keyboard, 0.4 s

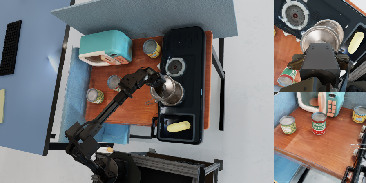R -284 758 205, -1 100 1, 41 1 -91, 17. Camera 892, -43 87 23, 89 45 0

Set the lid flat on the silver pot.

> d12 f20 s9 x17
